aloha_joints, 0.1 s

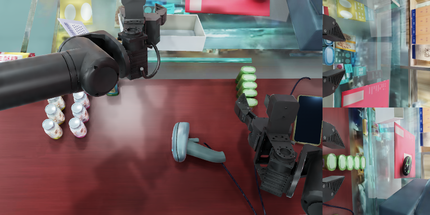R joints -31 -75 64 -134 -84 0 -60, 468 -260 115, 81 -5 -58, -6 -100 0, 55. L joints 84 157 67 -85 122 -4 55, 689 23 190, 82 -1 -58, -1 -100 0, 56. Camera 149 2 868, 37 -3 -93, -1 -100 2
[1.467, 2.749, 1.171, -1.488, 2.136, -0.065, 0.958, 0.52, -0.533, -1.306, 1.116, -2.341, -1.465, 0.006, -1.050, 0.51]

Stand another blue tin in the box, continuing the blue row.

[1.438, 2.692, 1.181, -1.599, 2.135, -0.073, 1.009, 0.52, -0.533, -1.306, 1.116, -2.341, -1.465, 0.006, -1.050, 0.52]
